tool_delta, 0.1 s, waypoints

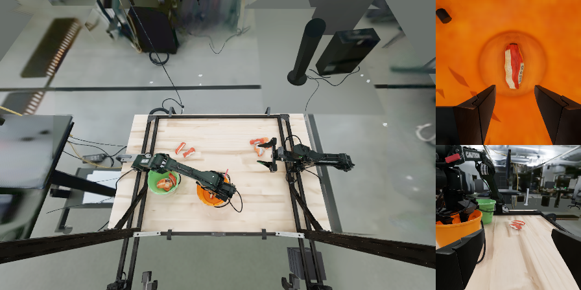R 205 849 307, -99 0 10, 10 -4 99, 80. L -38 959 135, -1 100 -1, 85 0 -53, 43. Camera 1044, -1 92 39, 100 1 0

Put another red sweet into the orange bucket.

L503486450500500500501
